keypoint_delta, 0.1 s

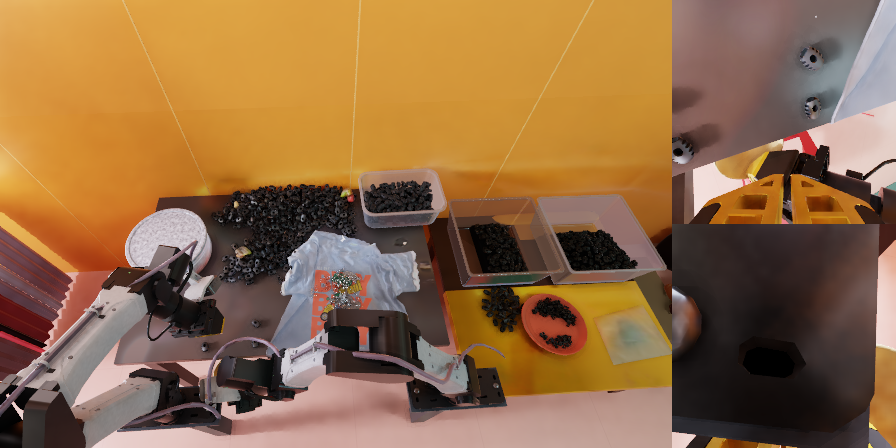R -243 921 151, -64 77 -3, -22 -14 97, 5. L -260 795 258, 44 90 -3, 90 -44 0, 3. Camera 885, 0 83 56, 100 0 0

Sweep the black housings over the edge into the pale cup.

R500500500499499505502501495 L502487510487509495477509497
